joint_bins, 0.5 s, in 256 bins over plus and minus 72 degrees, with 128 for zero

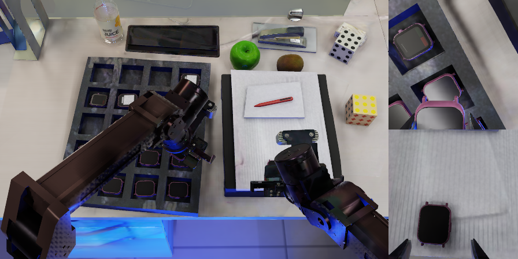R joints 31 69 48 -35 16 24, 288 -185 133, 58 4 -81, 4 -100 -2, 49. L joints -38 117 100 -57 -3 -2, 363 30 95, 20 -12 -97, -57 -82 -2, 38. Camera 1 0 914, 45 0 -90, 0 -100 -1

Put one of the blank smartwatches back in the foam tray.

132 131 131 128 130 131 142 149 126 120 130 140 178 81
